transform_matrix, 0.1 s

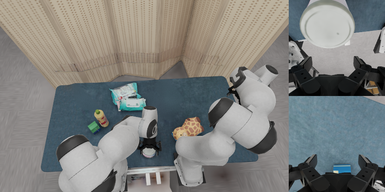R 314 -574 234, 0 17 -99, -95 -31 -5, 85. L 47 6 136, -59 6 -81, -17 -98 5, 85. Camera -153 38 1222, 49 -3 -87, -9 -100 -2
right matrix: 0.319 -0.948 -0.001 0.314 -0.934 -0.315 0.171 -0.574 -0.162 -0.054 -0.985 0.234; gripper: 0.085
left matrix: 0.793 -0.169 -0.585 0.047 -0.164 -0.985 0.062 0.006 -0.587 0.047 -0.809 0.136; gripper: 0.085

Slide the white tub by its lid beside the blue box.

right matrix: 0.320 -0.948 -0.001 0.314 -0.934 -0.315 0.171 -0.574 -0.162 -0.054 -0.985 0.234
left matrix: 0.790 -0.122 -0.601 0.029 -0.099 -0.993 0.072 0.012 -0.606 0.003 -0.796 0.129
